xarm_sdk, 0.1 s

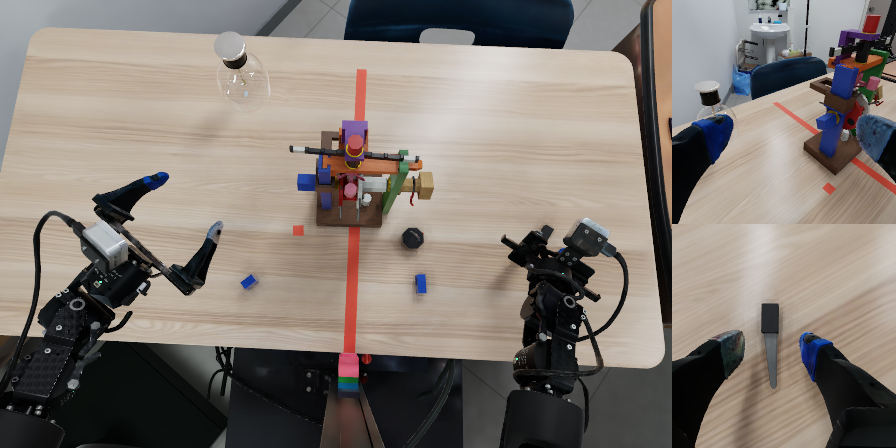R 288 -339 40, 61 -36 -71, -52 -86 0, 41. L 280 212 231, 79 -61 1, -61 -79 -1, 92. Camera 143 19 762, 22 1 -98, 6 -100 0
right.set_servo_cartesian([288.3, -338.6, 40.1, -179.8, -45.0, -31.3])
right.set_gripper_position(379)
left.set_servo_cartesian([279.7, 211.8, 231.1, -52.5, -89.0, -165.2])
left.set_gripper_position(846)

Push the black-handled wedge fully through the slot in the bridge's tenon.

right.set_servo_cartesian([295.3, -339.2, 30.3, -180.1, -44.9, -30.3])
right.set_gripper_position(384)
left.set_servo_cartesian([279.8, 211.9, 231.1, -51.4, -89.1, -166.3])
left.set_gripper_position(848)
